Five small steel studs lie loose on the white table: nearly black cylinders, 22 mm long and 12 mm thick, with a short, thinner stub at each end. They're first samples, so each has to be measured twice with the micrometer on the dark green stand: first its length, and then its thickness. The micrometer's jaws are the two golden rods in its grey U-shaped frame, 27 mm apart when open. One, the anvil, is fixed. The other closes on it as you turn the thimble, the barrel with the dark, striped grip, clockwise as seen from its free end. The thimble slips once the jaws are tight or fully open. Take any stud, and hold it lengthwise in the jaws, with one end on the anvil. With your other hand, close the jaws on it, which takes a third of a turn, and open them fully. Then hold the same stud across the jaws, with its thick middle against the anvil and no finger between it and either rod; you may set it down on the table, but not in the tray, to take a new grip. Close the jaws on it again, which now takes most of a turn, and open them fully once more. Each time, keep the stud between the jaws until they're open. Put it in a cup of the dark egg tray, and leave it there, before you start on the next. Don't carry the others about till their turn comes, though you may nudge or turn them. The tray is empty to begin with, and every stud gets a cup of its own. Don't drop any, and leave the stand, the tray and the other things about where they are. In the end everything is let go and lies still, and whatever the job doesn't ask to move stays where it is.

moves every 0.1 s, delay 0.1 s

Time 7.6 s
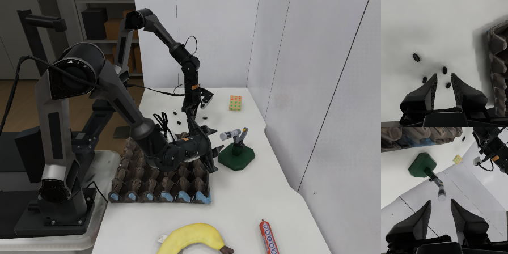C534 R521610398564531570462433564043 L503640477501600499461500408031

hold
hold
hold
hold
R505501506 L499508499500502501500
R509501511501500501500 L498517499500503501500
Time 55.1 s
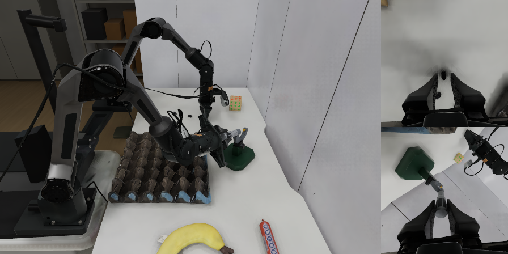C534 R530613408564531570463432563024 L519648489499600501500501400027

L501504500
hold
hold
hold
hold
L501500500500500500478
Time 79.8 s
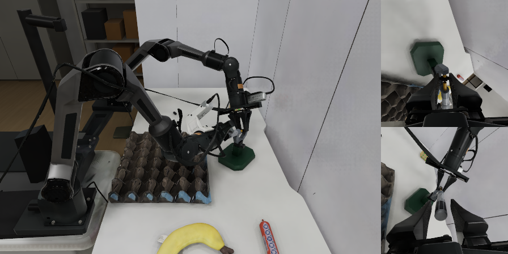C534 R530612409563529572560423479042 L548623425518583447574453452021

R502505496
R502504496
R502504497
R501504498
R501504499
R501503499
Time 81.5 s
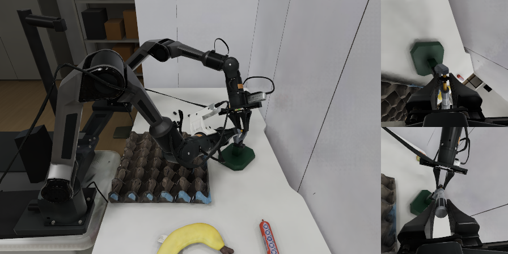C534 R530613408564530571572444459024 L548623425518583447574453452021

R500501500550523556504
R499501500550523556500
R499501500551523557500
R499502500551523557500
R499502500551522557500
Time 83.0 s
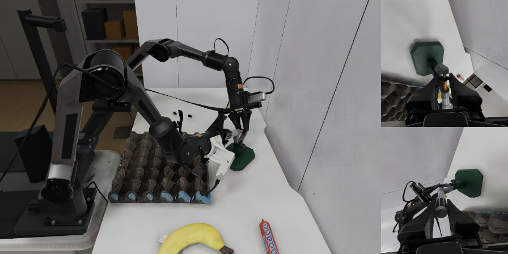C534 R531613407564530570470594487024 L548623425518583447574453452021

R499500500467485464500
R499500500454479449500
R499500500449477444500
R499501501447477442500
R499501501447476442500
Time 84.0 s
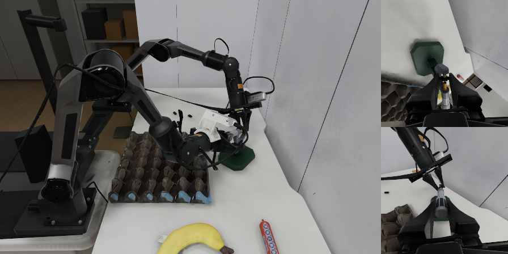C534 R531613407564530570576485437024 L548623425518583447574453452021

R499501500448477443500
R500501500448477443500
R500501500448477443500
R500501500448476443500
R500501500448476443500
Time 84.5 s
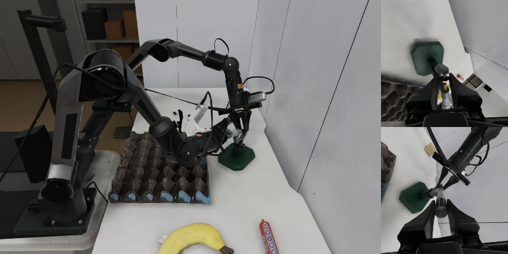C534 R530613408564530570541409502024 L548623425518583447574453452021

R500500500448477443500
R501500499448477442500
R501500500464484460500
R500500500481491479500
R500499500493497493500
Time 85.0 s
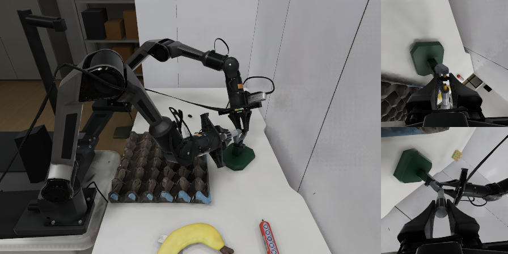C534 R530613408564530570468427561024 L548623425518583447574453452021

R500499500498499498500
hold
hold
R500499500499499499519
R500500500499499499519
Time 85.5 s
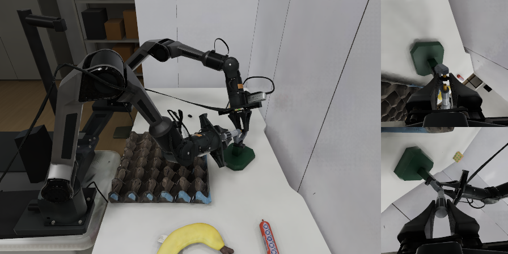C534 R530613408564531570465430562027 L548623425518583447574453452021

R500499501516507517511
R500496501534514535500
R500496501547520549500
R500497501552522555500
R500497501553523556500
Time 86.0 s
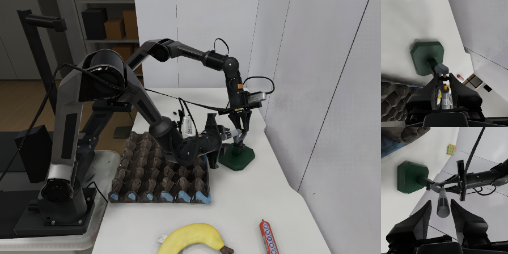C534 R530614407564532570504408538042 L548623425518583447574453452021

R500497502553523556500
R500497502553523556500
R500497502554523556500
R500497502554523556500
R500497502554523556500
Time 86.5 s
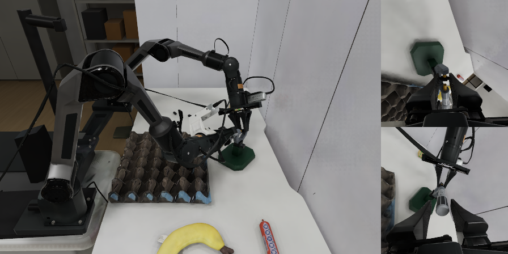C534 R530614407564532570571440463042 L548623425518583447574453452021

R500498502537516538500
R500498502521508520500
R499498502508502506500
R499498502504500502500
R499498502503500501500
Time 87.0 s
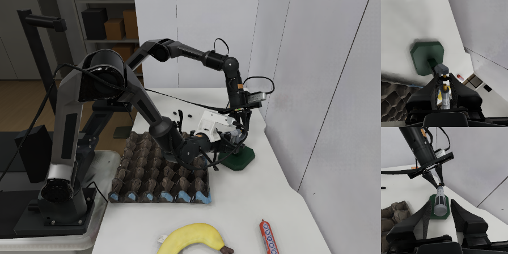C534 R531614407564532570575489435042 L548623425518583447574453452021

R499498502
R499498502
R499498502
hold
hold
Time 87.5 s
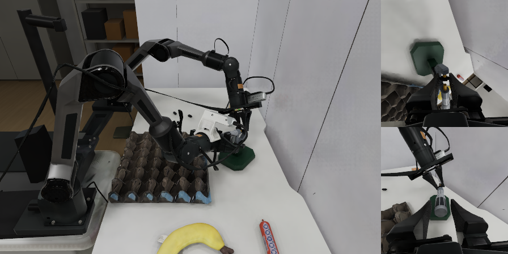C534 R531613407564531570575491435042 L548623425518583447574453452021

hold
hold
hold
R500501500500500500476
R500501500500500500476
R500501500483493482488
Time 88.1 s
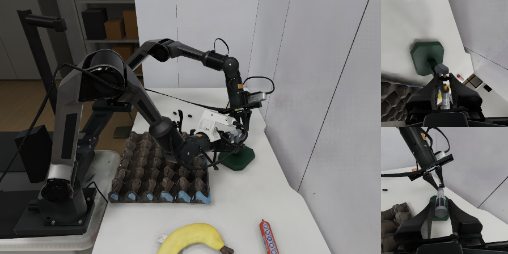C534 R531613407564531570576491435027 L548623425518583447574453452021

R500501500467485464494
R500501499454480449494
R500501499449478444494
R500501500448477443504
R500501500448477443500
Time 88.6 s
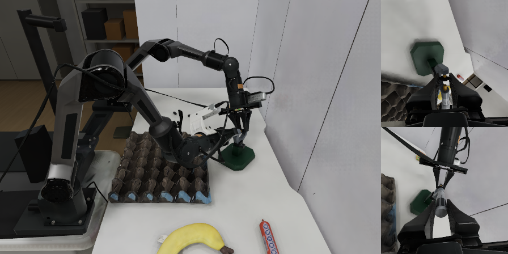C534 R530613407564530570565429472024 L548623425518583447574453452021

R500501500448477443500
R500501500448477443500
R501501500448477443500
R501500500448477443500
R501500500464484461500 L499498499
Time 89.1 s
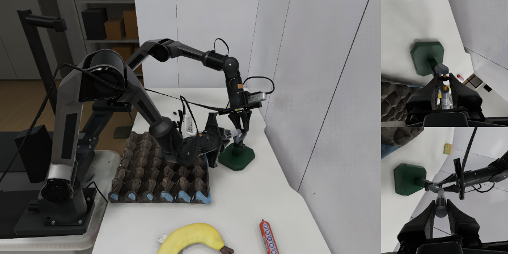C534 R530613408564530570491412546024 L548623425518583447574453452021

R501500500480491479500 L497497498
R501500500493497493500 L492488505501500501490
R501500500497499497500 L489480512502500501490
L466485512512503503490
L444495510522506505490
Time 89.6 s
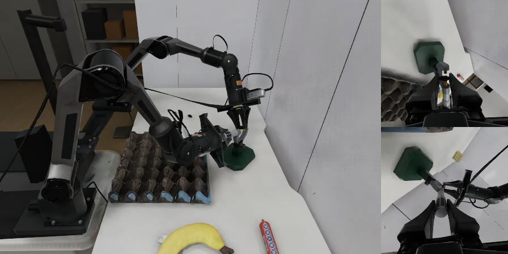C534 R530613408564530570465429562024 L546620428519584449574454451021

L426511503528509507490
L418521496529511508490
L421527495528510509490
L427529496527509509490
L440528498523507508490
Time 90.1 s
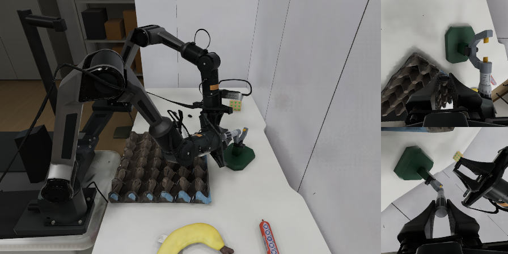C534 R530613408564530570464430562024 L519625429507598480569481430021

L451526499519506507490
L467521501512504505490
L478520502508502503490
L487516503504501503490
L492511502503500502490
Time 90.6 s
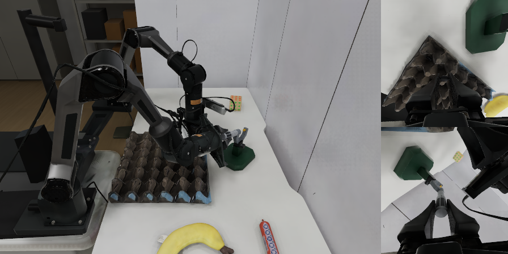C534 R530613408564530570464430562024 L504632428501600498565498424021

L494507500
L495506500
L495506500
L495506499
L495505499
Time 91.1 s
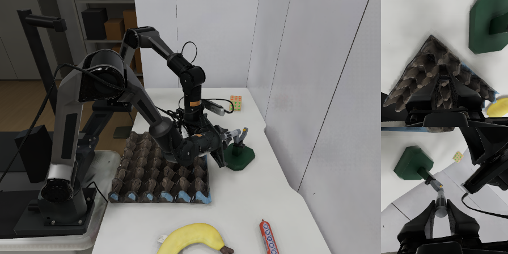C534 R530613408564530570464430562024 L503633429501600499565499424021

L497503500
L498501500
hold
hold
L500508500
L500516500
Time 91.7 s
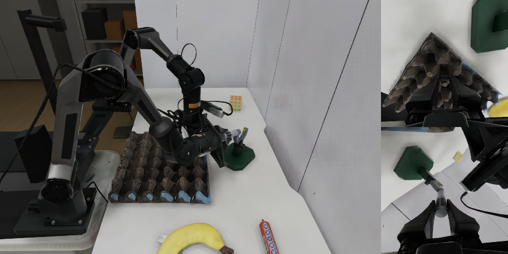C534 R530613408564530571464431562024 L502634429500600500565500424021

L500523500
L501526500
L502520499
L502514499
L502506500
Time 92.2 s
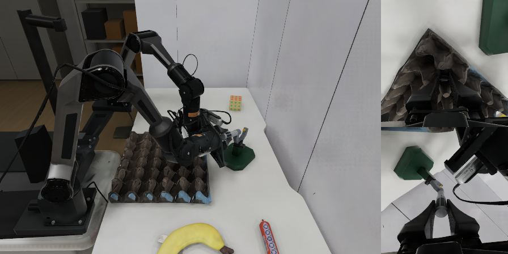C534 R530613408564530571464431562024 L502643429499600501565501424021

L502502500
L502500500
L502499500
L502499500
L502500500
L502500500
L502499500
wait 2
L501499501500500500514
L501499500500500500506
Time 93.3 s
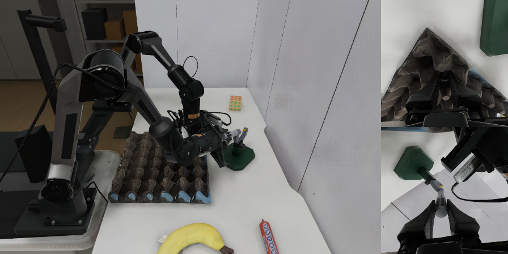C534 R530613408564530571464431562024 L502644429500600501565501424022

L501497500
L501496500
L501482500
L501469499499502499500
L496465513500522499500
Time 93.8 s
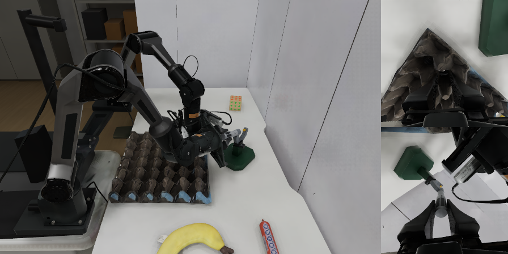C534 R530613408564530571464431562024 L503642429500600501565500424027

L492466525500542499500
L487478542501555500500
L484488552502558501500
L483496557501557500500
L484500556500556499500
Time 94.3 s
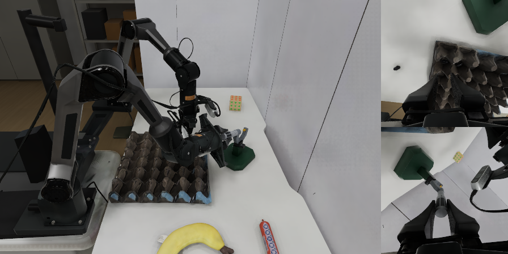C534 R530613408564530571464431562024 L498633443499600502513502401027

L484503557499555499500
L484506557499554499500
L485510555499551499500
L485513552499549499500
L488517543499537499500
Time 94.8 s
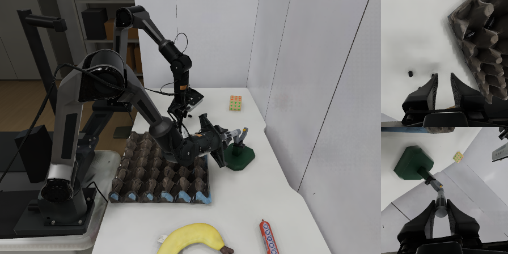C534 R530613408564530571464431562024 L492636468498600502443500418027

L490519535499527499500
L494518521499515499500
L497515510498508499500
L499509503499503499500
L498506500
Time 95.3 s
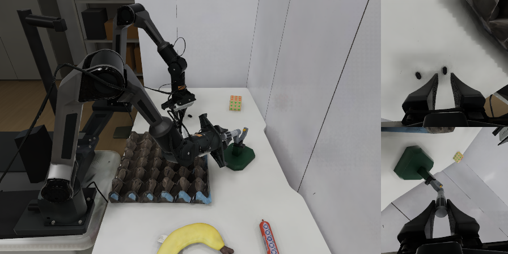C534 R530613408564530571464431563024 L489642480499600501421500438027

L497503499
L497502499
L497502499
L496502499
L497502499
L498502499
hold
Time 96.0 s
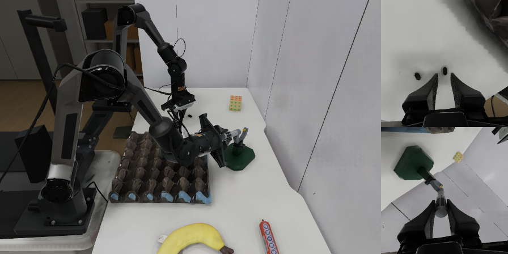C534 R530613408564530571464431563024 L489643480499600501421500438027

hold
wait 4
L499506500
L499512499
L499516499
L500516499
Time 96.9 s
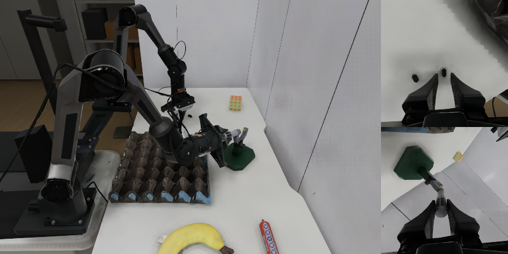C534 R530613408564530571464431563024 L488646480499600501421499439027

L501512499
L501508500
L501504500
hold
hold
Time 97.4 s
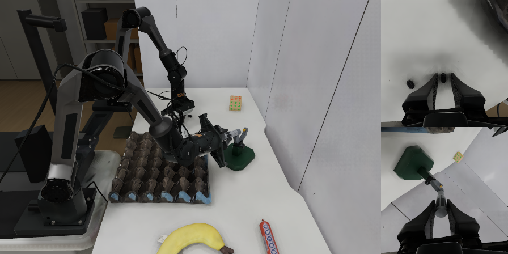C534 R530613408564530571464431563024 L488650479499600501421499439027

hold
L500500501500499500478
L500500501500500500478
L500501501500499500490
L500501501500499500495
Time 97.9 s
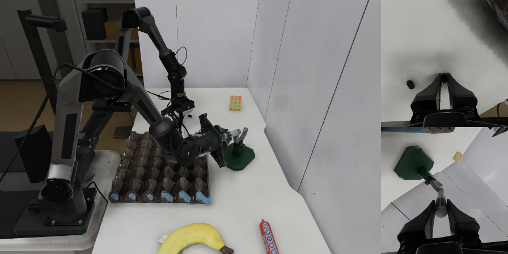C534 R530613408564530571464431563024 L488650479499600500421499439011

L501491500499498500495
L502481499498496499495
L512466491493481499490
L522454482489467498490
L534451471485456498490
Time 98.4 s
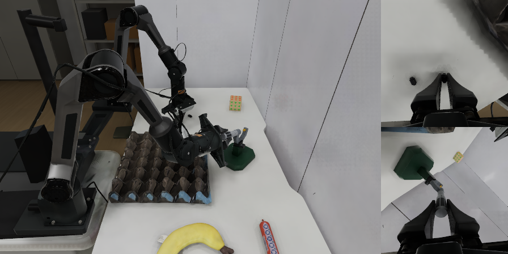C534 R530613408564530571464431563024 L490645478500600497427498431011

L541452466482452499490
L545457462481452502490
L546459460480453504490
L547465458480455507490
L547468457480456509490
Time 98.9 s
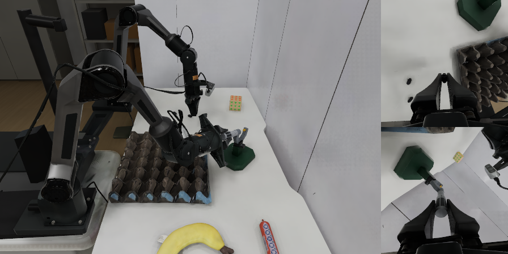C534 R530613408564530571464431563024 L508628463509597477484478404011

L548471455479457511490
L548472453478458512490
L548474451478460513490
L547476450478461514490
L543480452479466514490
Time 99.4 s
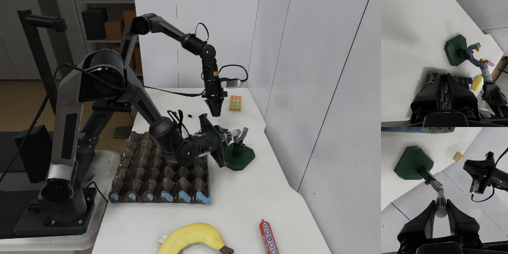C534 R530613408564530571464431563024 L528620446515590458545456422011

L539484455480470514490
L532490461486480510490
L527495465491489506490
L517498474496496503490
L509499481
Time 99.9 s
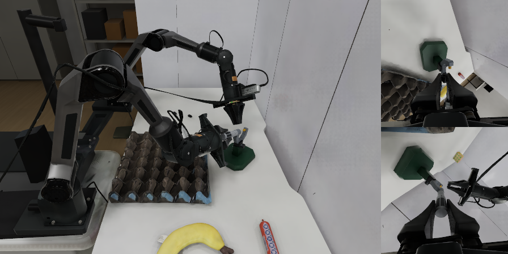C534 R530613408564530571464431563024 L544619430519583447574453453011

L503497490
L501494495
L500492498
L500491498
L499491498
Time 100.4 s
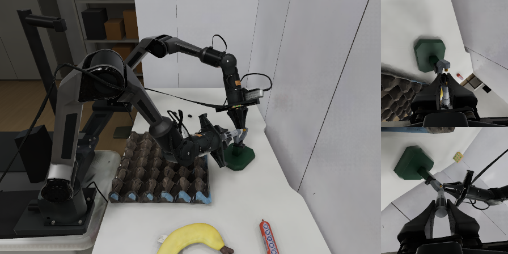C534 R530613408564530571464431563024 L546621426518583447576454454011

L499491498
L499493499
L500493499
L500494499
L501495500
